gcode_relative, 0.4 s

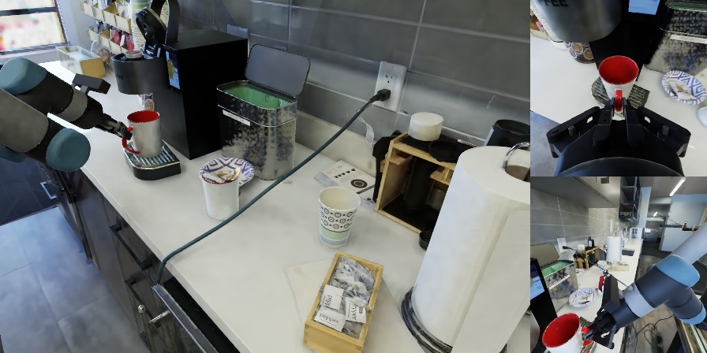R 514 325 136, 66 24 -71, 34 -94 0, 14. Camera 227 -560 545, 56 63 -53, 75 -66 1

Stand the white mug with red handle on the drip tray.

G91 G1 X0.5 Y-0.1 Z1.5 A0.0 B-0.2 C0.0 S4.0
